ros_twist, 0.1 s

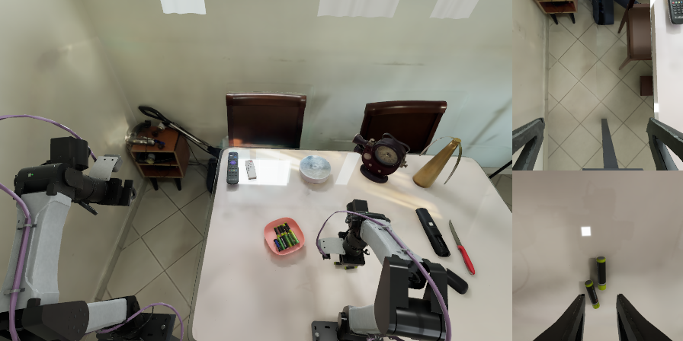R 218 -333 59, 0 0 -100, 100 -3 0, 26. L 277 356 305, 48 1 -88, -1 -100 -2, 90. Camera -109 -49 885, 64 2 -76, 4 -100 0

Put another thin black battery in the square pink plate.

right_twist: {linear: {x: -0.009, y: 0.000, z: -0.056}, angular: {x: 0.02, y: 0.04, z: 0.08}}
right_gripper: {position: 0.026}
left_twist: {linear: {x: 0.000, y: 0.000, z: 0.000}, angular: {x: 0.00, y: 0.00, z: 0.00}}
left_gripper: {position: 0.090}
